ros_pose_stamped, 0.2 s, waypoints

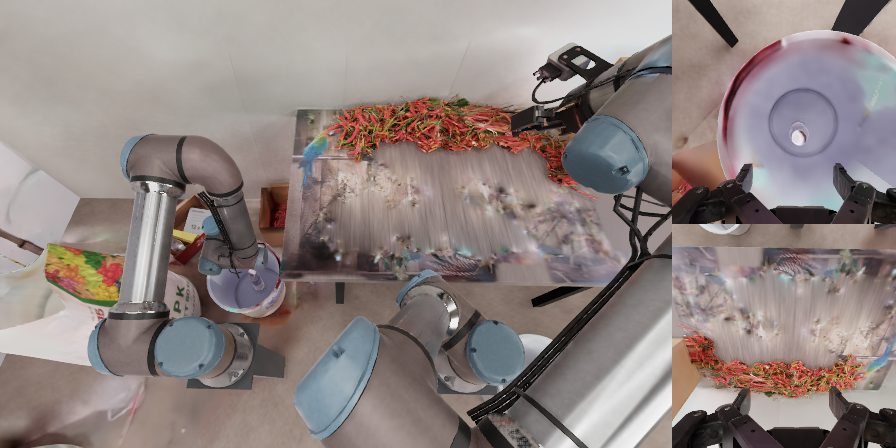R 376 -370 1148, 50 -2 -87, 0 100 -2, 87. L 409 416 366, 2 -6 -100, -69 72 -5, 88. Camera -62 3 1590, 46 2 -89, 2 -100 -1
right_pose: {position: {x: 0.3757, y: -0.3702, z: 1.1484}, orientation: {x: -0.006, y: 0.966, z: -0.011, w: 0.259}}
right_gripper: {position: 0.0870}
left_pose: {position: {x: 0.4090, y: 0.4156, z: 0.3665}, orientation: {x: 0.371, y: -0.928, z: 0.031, w: 0.003}}
left_gripper: {position: 0.0876}

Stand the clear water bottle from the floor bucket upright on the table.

right_gripper: {position: 0.0876}
left_pose: {position: {x: 0.3811, y: 0.4173, z: 0.3439}, orientation: {x: 0.384, y: -0.923, z: 0.031, w: 0.012}}
